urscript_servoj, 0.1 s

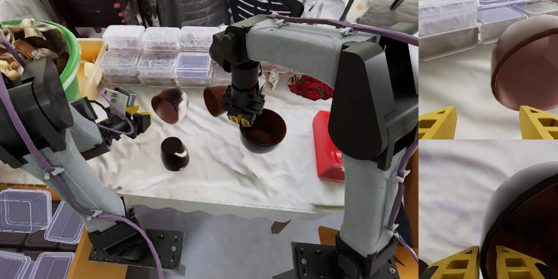R joints 37 118 100 -74 2 56, 315 -1 100, 1 -4 -100, -32 -95 4, 9. L joints 33 105 30 41 55 28, 366 303 62, 84 -43 -32, -45 -89 1, 46. Camera -75 31 570, 57 9 -82, 10 -99 -4
servoj([0.6453, 2.0549, 1.7467, -1.2828, 0.0381, 0.9704]) # right
rq_move(231) # right
servoj([0.5679, 1.8332, 0.5174, 0.7234, 0.9568, 0.4894]) # left
rq_move(129) # left

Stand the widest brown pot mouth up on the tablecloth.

servoj([0.6547, 2.0506, 1.7445, -1.3482, 0.0393, 0.9805]) # right
rq_move(255) # right
servoj([0.5727, 1.8381, 0.5100, 0.7452, 0.9859, 0.4816]) # left
